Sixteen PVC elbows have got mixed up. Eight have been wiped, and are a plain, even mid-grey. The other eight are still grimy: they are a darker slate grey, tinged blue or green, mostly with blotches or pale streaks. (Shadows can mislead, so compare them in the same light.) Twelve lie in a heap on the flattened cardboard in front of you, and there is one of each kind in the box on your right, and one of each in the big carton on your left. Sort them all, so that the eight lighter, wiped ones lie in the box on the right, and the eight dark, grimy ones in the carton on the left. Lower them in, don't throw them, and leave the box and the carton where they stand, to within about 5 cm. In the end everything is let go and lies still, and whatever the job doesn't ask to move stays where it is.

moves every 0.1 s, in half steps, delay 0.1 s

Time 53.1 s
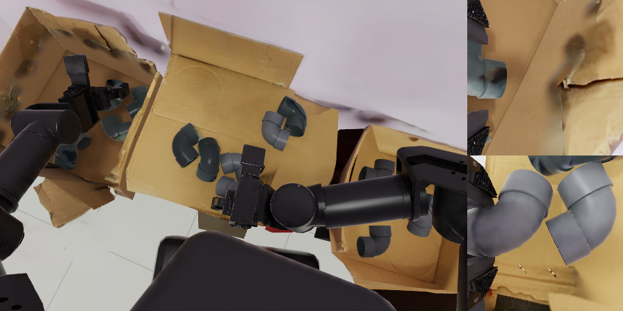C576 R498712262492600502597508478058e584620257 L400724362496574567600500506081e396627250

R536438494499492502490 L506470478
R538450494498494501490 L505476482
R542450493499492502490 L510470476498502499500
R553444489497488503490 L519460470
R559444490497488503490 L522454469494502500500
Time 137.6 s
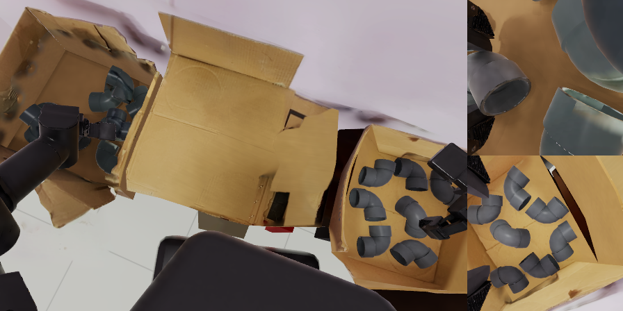C576 R609674261510599511574485565082e630581196 L366741323460591513499514401062e396625251

L508440500
L528422503502504499490
L548416501502508499490
L565420503502512499490
L567426502502514499490
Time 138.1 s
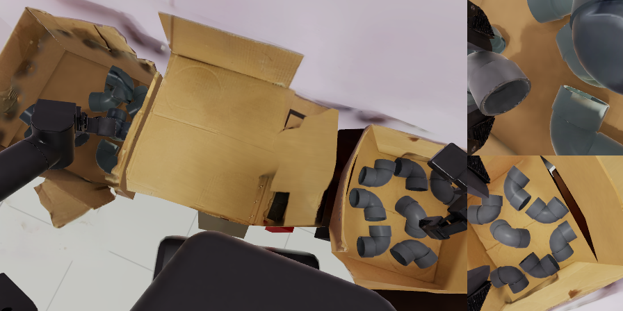C576 R609674261510599511574485565082e630581196 L371727322460591514497514401062e387617248

L568432500500514500490
L565434501500512500490
L565438503502512499490
L561440502502512499490
L560448500502512499490
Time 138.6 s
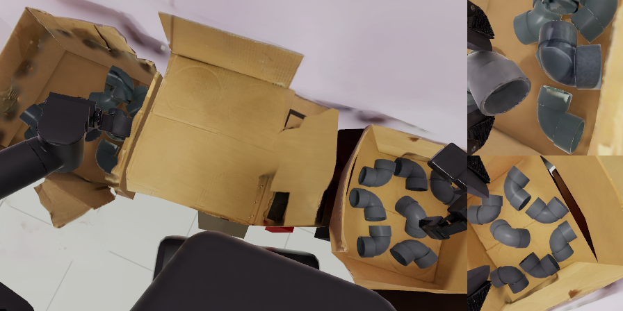C576 R609674261510599511574485565082e630581196 L390709321462591519484513402062e382610246

L558454500502512499490
L560460500500512500490
L560462500500510500490
L565468503502510499490
L569472502502512499490
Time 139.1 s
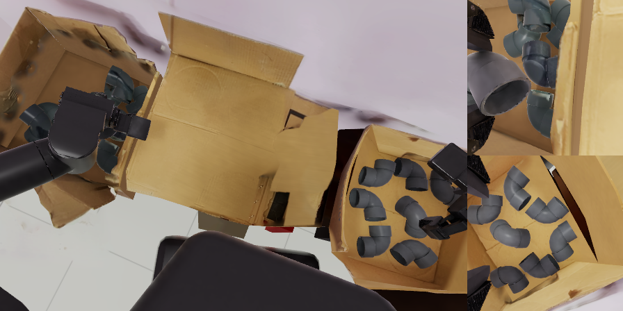C576 R609674261510599511574485565082e630581196 L404699321464591522476513404062e382608247

L568474500502512499490
L568476500501512498490
L570480499499512498490
L570482499500512500490
L572484499502512499490
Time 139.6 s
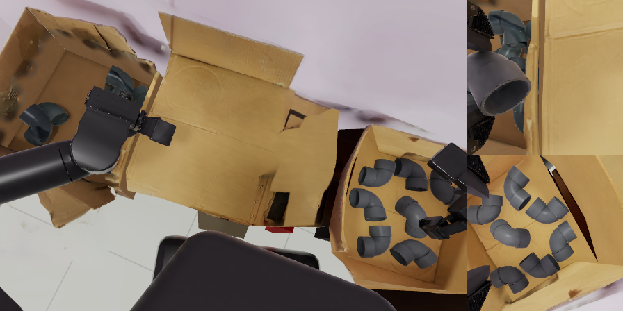C576 R609674261510599511574485565082e630581196 L421693320467591525466513407062e385611251

L572488499502512499490
L572490499500512500490
L572492499500512500490
L573494501501512498490
L572496499499510498490
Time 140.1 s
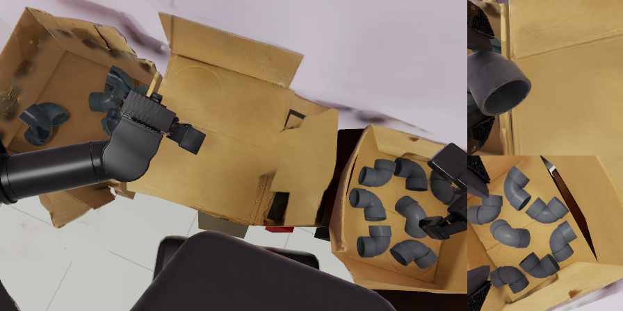C576 R609674261510599511574485565082e630581196 L441690319470591529455514412062e394615258

L570498497500510500490
L570498499502512499490
L570502499500510500490
L570502499500510500490e548498537
L570502499502512499490e550494538
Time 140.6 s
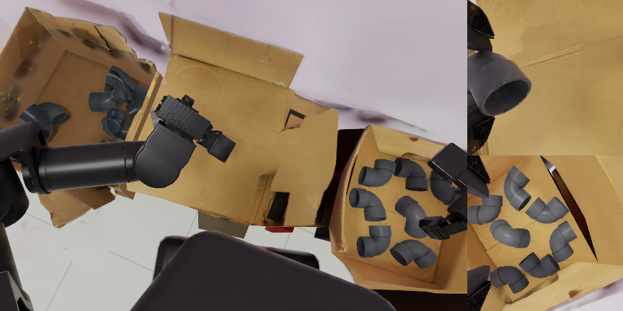C576 R609674261510599511574485565082e630581196 L457690318473591531448513416062e403620264

L568500500502512501490
L570502499500510500490
L572502499500510500490
L570500499500510500490e556492530
L572502497500510500490e559486531
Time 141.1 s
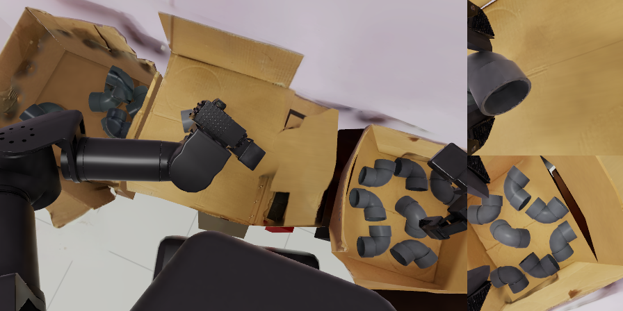C576 R609674261510599511574485565082e630581196 L478692317477591534439513422062e418620271

L569498502502510501490
L570502499502510499490
L564502499500508500490
L553502498500508500490e549484520
L543500498e541478520
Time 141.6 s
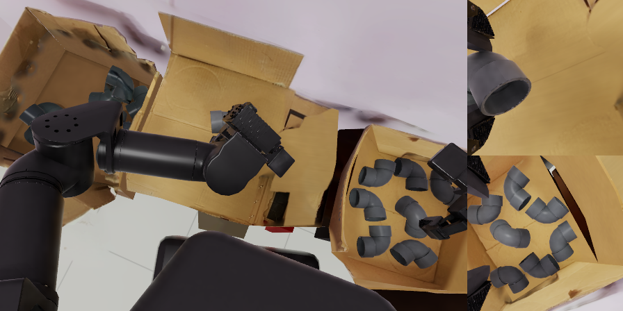C576 R609674261510599511574485565082e630581196 L495693316480591536433514427062e432620276

L522496504
L519498503500502500490
L521500500500504500490
L523498502e524484512
L517498501e522480513
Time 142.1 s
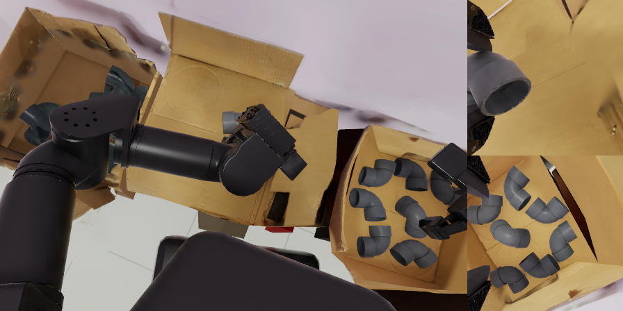C576 R609674261510599511574485565082e630581196 L502693315481591536431514429062e438617278

L514494504
L515498502501502502490
L515500502
L515500500
L508498500e510486507
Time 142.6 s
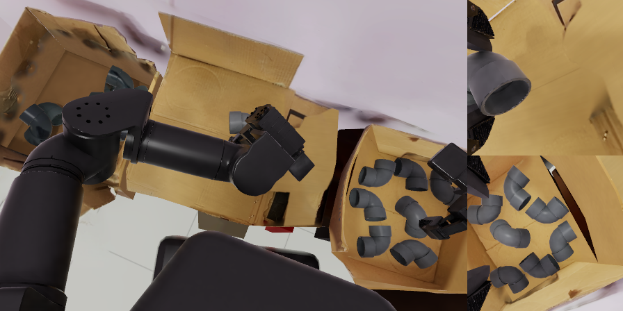C576 R609674261510599511574485565082e630581196 L506693315481591537430513430062e443615280

Le504484507
L501496504
hold
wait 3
L490524507
L479548514
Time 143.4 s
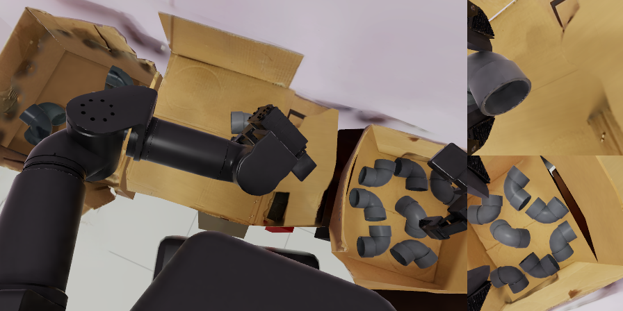C576 R609674261510599511574485565082e630581196 L506693315481591537430513430062e444613280

L479566506
L490568501
L498560494
L498552494
L499538496
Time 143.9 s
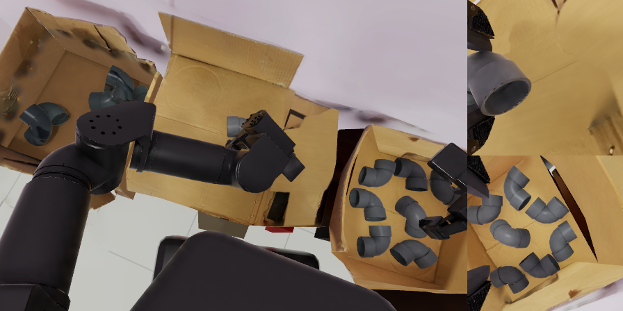C576 R609674261510599511574485565082e630581196 L504708317481591537430514430062e444621276

L499528496
L501514498498500501514
L501504498498500501514
L500500500500500500512
L500500500500500500506
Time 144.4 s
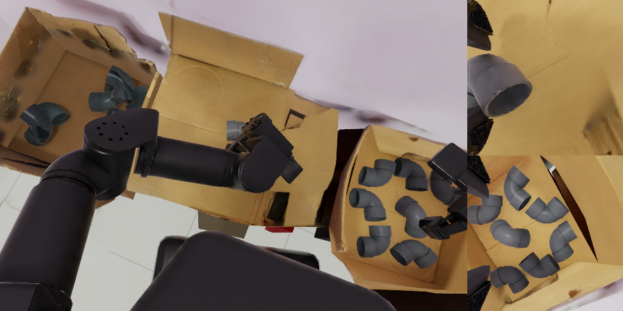C576 R609674261510599511574485565082e630581196 L504712317481591537430513430071e445623274

hold
hold
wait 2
R474504509501504502500 L502474491
R450508520503508503500 L503446482
R449506533505508503500 L484438486501500498500
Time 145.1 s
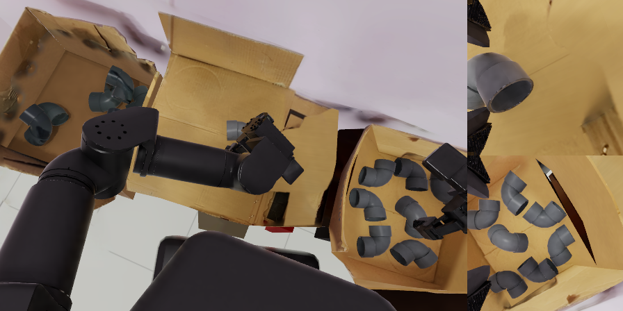C576 R604675262509599511576486564082e630580199 L504709315480591536430512430075e444622275

R452508528505510503500 L460444490501498498500
R469508517502506501500 L462466496
R466512514501506502500 L460476499501496498504
R450514520503510503500 L443478497501492496500
R442516524504510505500 L430480501500488494507
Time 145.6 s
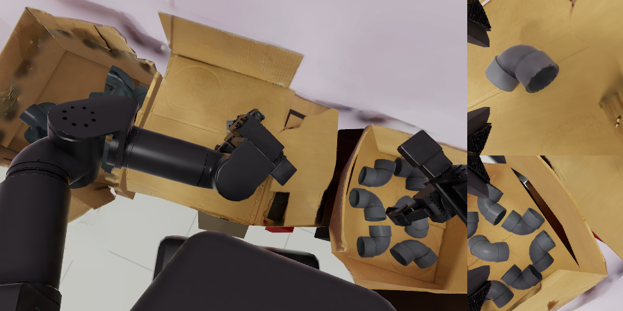C576 R594677267507599514580486558082e630580209 L497699313481591536431514429075e436617278

R444516522504510505500 L430482501500488494505
R444514522504510505500 L432484502500488494500
R442514522504510505500 L432484502500490494500
R442516522503512503500e488524541 L432484502500488494500e436478487
R443516520504512505500e486528539 L430486501498488494500e437478482
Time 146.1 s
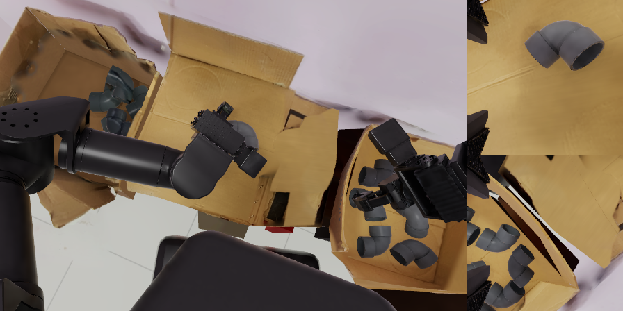C576 R578680274504598518586488549082e628580220 L479694314483592535440518422082e418613276

R438516523504512507500 L430486503498488494500
R440514525504512505500 L428486503500488494500
R440514523504510505500 L432488500500488494500
R441516520504510505500 L431490498498486494500
R441516520504512505500 L432490500500486494500
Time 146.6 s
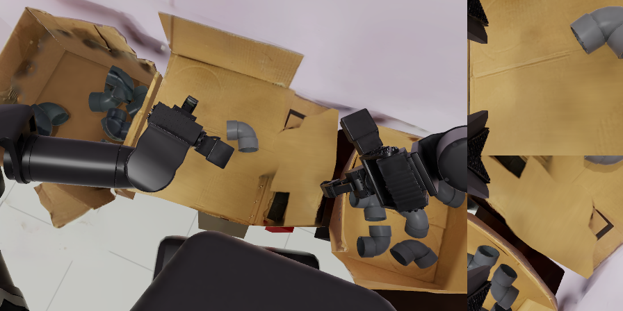C576 R562683281501598522592491537082e623586231 L459691314484593532451521415082e400608268

R441516520504512505500 L430488501500488492500
R439514521504512505500 L429490499498488492500
R440514523504512505500e474536532 L428488503500486494500
R440514523504510505500e473540528 L430490503500488494500
R437514522504512507500 L430490501498488494500
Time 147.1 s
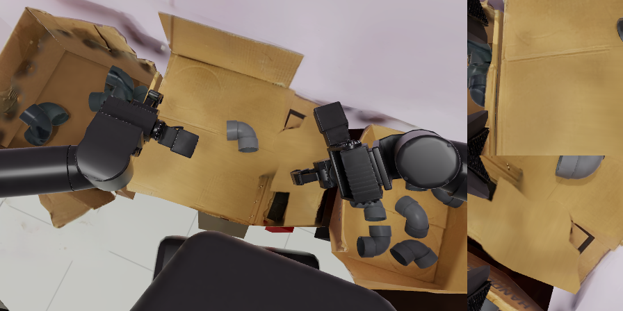C576 R548687286499597525596494527082e618592240 L443688315486594531461524411082e387604258

R438512523504512507500 L430490501500486494500
R440514523504510505500 L430488503500486494500
R440514525504510505500 L430490501498488494500
R440514523504512505500 L429488505500488494500
R440512525504512505500 L426490504500488494500
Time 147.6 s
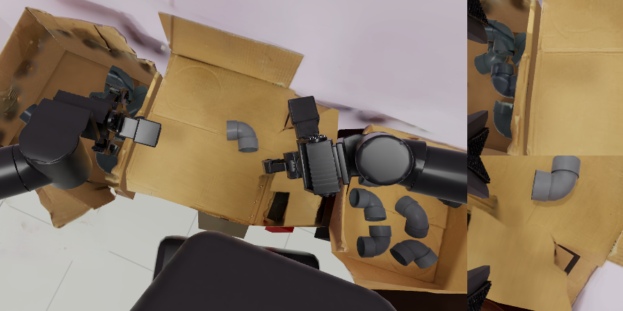C576 R531690293497596529599499516082e608601249 L424685316489595529474525407082e376596245

R438512523504510505500 L426490504501488496500
R444512524505510503500e460536519 L432490502501488496500
R453510517503508503500e464532514 L445492503499490496500
R462508513501506504500 L453494503499492498500
R480504510 L474494503
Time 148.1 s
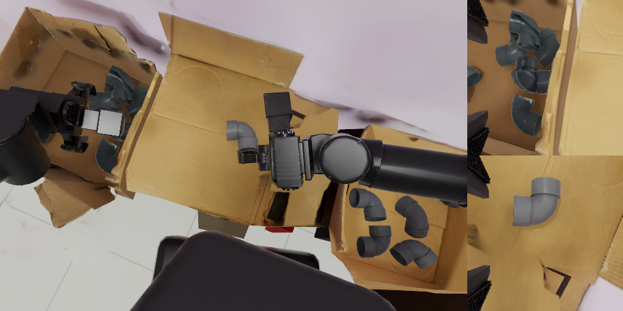C576 R517693298496595532600502507082e598608254 L408683317491596528483526405082e371589236

R482502509502502501500 L478496502
R482502509502504501500 L480498502499498498500
R479502508 L473496501
R483502507 L480496502501496498500
R487502506501502502500 L484498502
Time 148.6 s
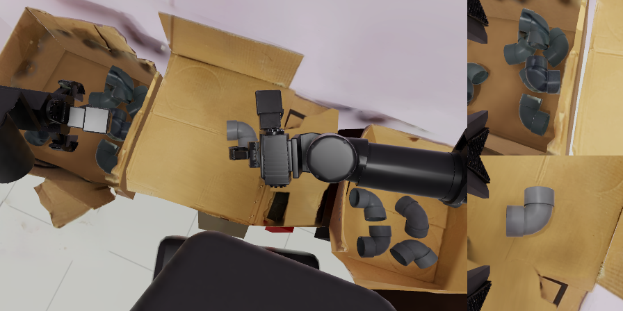C576 R513694300496594534600503505082e595610256 L403682317491596528485526405082e370587233

R488502503 L486498502
R487502504e489494511 L488498501
R485500506501502502500e487492512 L486498502500498500500
R490500507 L486498502
R494500502 L492498500
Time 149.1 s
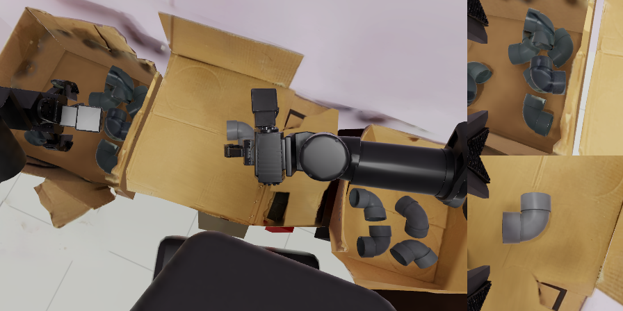C576 R510694301495594534600504503082e592610258 L400682317492596528487527404082e370586232

R496500499
hold
hold
R491526507501502496500
R485554514500502494500
R492568515498502494500
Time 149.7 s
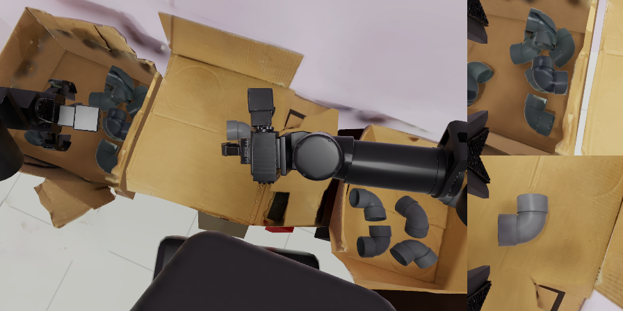C576 R508698303497594535600503502082e589611259 L399682317491596528488527404082e370586231

R502568520500502494500
R503558518
R502550514
R503538512499500498484
R502528508500500500484
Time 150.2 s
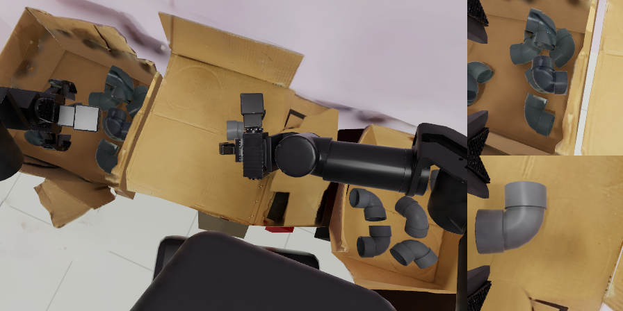C576 R507711307500594535600500502082e582616260 L399682317491596528488527404082e370586231

R499514502500500500460e496514493
R499506498500500500460e498510494
R496500499498500501460
R498500501500500500460
R498500501500500500460
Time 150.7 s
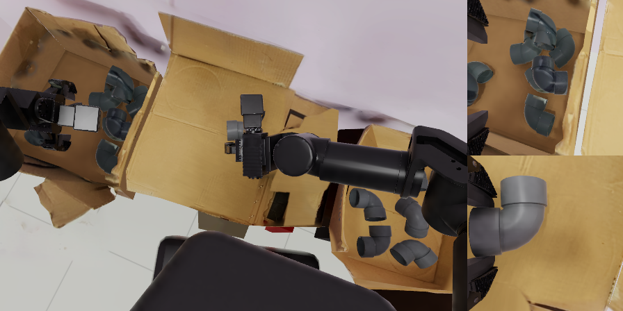C576 R508715308500594535600500501058e581618260 L399682317491596528488527404082e370586231

R499500498500500500460
R501470498
R504442499
R523420502504498501490
R544414494507496502490
